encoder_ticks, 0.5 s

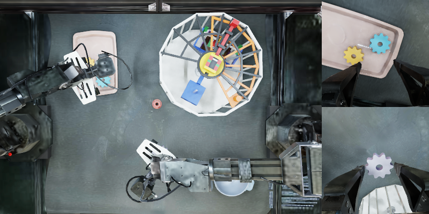R joints 5 21 -4 4 67 -46, -56 -6 114, -7 8 -99, 63 78 2, 52. L joints 36 -4 40 -1 46 15, 180 223 72, 7 -12 -99, -93 -36 -2, 60. Camera 113 0 897, -3 -1 -100, 0 -100 1
2103,2285,2002,2091,2811,1524,52,2458,2004,2498,2034,2572,2220,60

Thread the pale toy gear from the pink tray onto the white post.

2051,2223,1972,2089,2915,1471,40,2581,2037,2461,2018,2577,2309,60
